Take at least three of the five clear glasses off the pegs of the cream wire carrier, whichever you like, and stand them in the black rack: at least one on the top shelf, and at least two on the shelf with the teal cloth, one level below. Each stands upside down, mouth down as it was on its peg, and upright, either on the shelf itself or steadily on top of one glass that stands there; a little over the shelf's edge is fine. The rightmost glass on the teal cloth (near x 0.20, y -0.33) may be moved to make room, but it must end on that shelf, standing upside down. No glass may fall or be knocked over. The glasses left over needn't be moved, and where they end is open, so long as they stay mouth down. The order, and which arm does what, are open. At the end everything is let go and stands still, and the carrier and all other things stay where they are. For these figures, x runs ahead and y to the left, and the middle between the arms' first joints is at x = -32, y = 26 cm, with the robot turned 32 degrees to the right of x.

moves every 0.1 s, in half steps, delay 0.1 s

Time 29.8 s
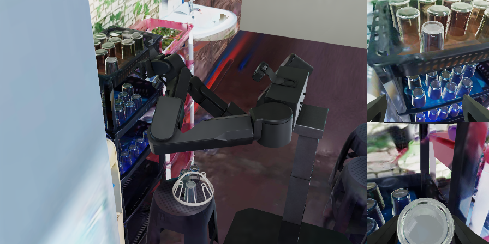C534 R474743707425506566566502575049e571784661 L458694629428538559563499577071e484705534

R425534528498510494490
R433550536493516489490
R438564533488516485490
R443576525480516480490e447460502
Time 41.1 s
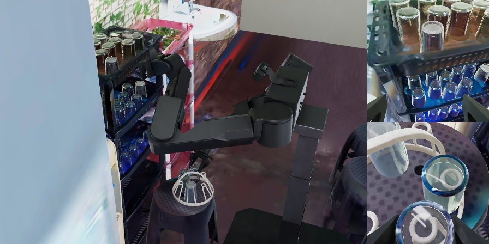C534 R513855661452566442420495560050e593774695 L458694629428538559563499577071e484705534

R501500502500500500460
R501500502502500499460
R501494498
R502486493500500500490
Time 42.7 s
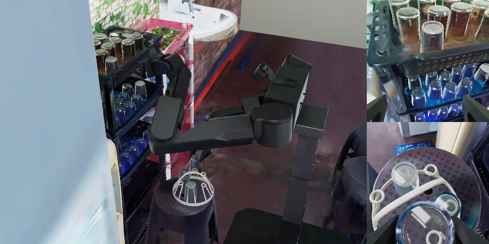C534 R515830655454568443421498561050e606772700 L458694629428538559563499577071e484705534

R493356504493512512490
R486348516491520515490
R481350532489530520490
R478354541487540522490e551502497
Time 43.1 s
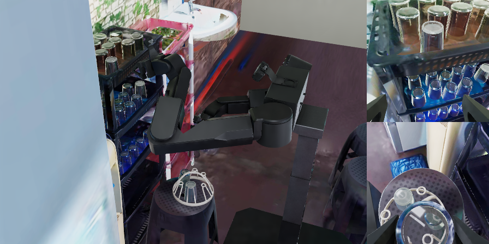C534 R510803659440560447432497573050e613770702 L458694629428538559563499577071e484705534

R475360548485544522490e543514483
R472358544482546527490
R462358545485548531490
R461360539487548530490
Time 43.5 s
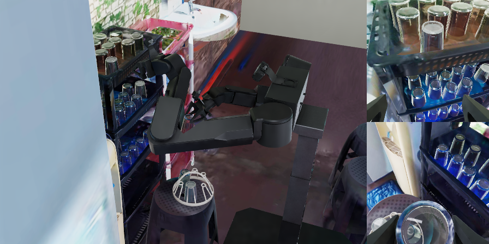C534 R503778674417547469464497593050e617772700 L458694629428538559563499577071e484705534

R454366545490550532490
R446368553493552535490
R431370561496554538490
R427380562497556538490
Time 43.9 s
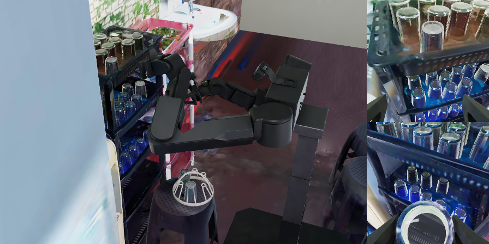C534 R492758687405530505505497600050e607779691 L458694629428538559563499577071e484705534

R430416556498548532490
R431450553500542523490
R448484545499530513490
R459498523498516507490
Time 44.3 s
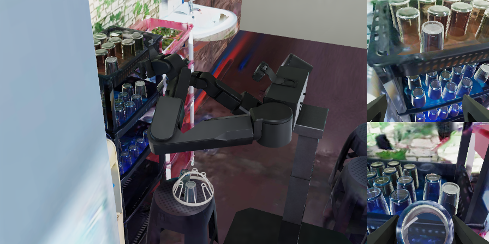C534 R480744699407512535536500593050e591782683 L458694629428538559563499577071e484705534

R482502509499508502490
R492498502
R499494498
R499492498
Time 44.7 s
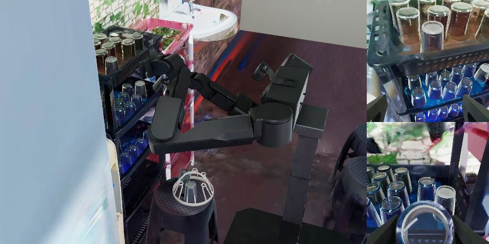C534 R477746700409513539539500592050e586782681 L458694629428538559563499577071e484705534

R499490498
R499490498
R499492498
R499494498
hold
hold
R502496499
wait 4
R490498503
R479502507
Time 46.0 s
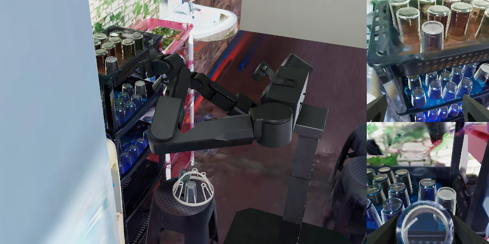C534 R477745700408511538539501592050e585781681 L458694629428538559563499577071e484705534

R458506515
R444518523499504496490
R430528525498504492490
R424532524495502489490
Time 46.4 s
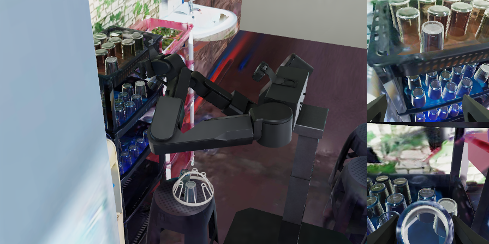C534 R469743703409509540540501591050e579778682 L458694629428538559563499577071e484705534

R428548525491500482490
R436562525490500476490
R451578519486498469490
R462584514484496463490
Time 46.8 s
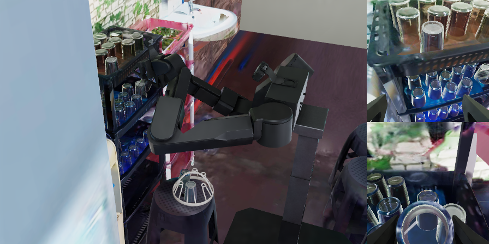C534 R457750707411523539540501592050e570772683 L458694629428538559563499577071e484705534

R472572513484494463490
R479560514485494465490
R484548517489496468490
R486544518489496468490
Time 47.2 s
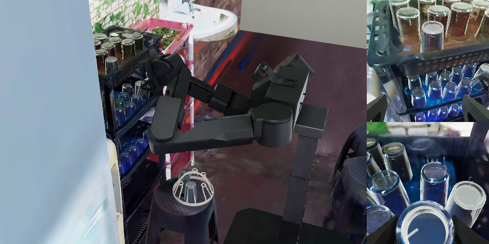C534 R452761707417546531536501593050e564767685 L458694629428538559563499577071e484705534

R488536516490496471490
R492532519492498477490
R498534517494500485490
R502538516497500488490
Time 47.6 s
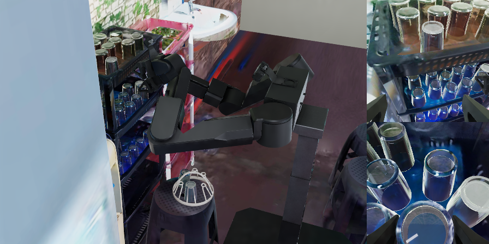C534 R449764708423558526533501594050e560762687 L458694629428538559563499577071e484705534

R505542511497500490490
R507538511498500494490
R507526511
R509526510
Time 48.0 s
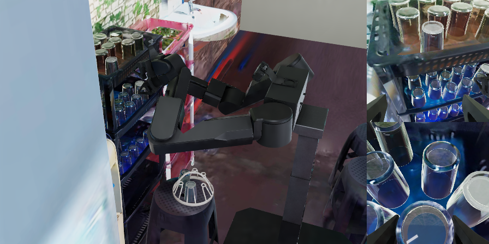C534 R449766708424560526532501595050e560762687 L458694629428538559563499577071e484705534

R509526510498502494490
R509526510498502494490
R509526510498502494490
R509524510498502494490
R508520508
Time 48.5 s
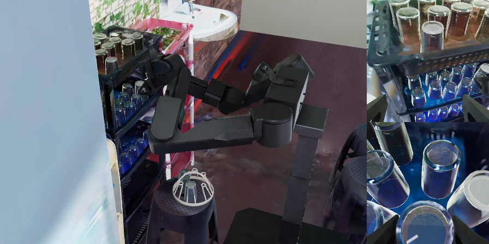C534 R449768708425561525533501595050e560762687 L458694629428538559563499577071e484705534

R506512509
R505506505
R502504501
hold
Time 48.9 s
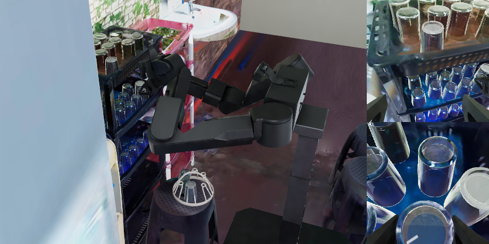C534 R449768709425561526533500594050e560762687 L458694629428538559563499577071e484705534

hold
R502502499498500501518
R502502499498500501518
R501502502500500500517
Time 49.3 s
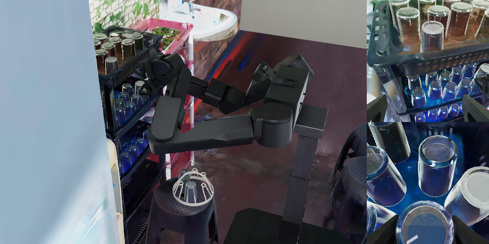C534 R450768709425561525533501594064e560762687 L458694629428538559563499577071e484705534

hold
hold
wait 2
R506498500
R511494501502500501500
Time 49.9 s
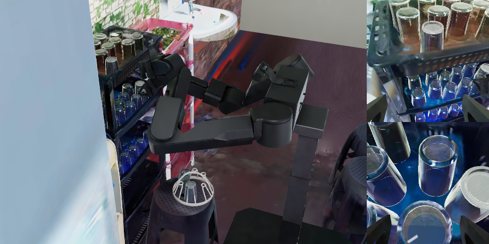C534 R450769709425561525533501594066e561762687 L458694629428538559563499577071e484705534

R520486499503500503500
R526480495502500506500
R527472493503498510500
R529470490503498510500
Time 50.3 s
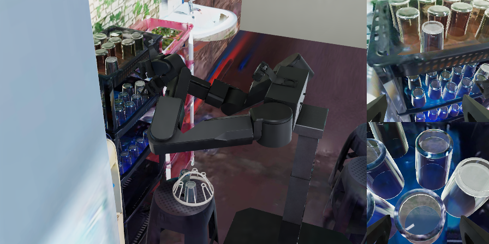C534 R454767709424560526533500594066e564765688 L458694629428538559563499577071e484705534

R530468490503500510500
R531466486503500510500
R541462481504498514500
R548458479504498515500
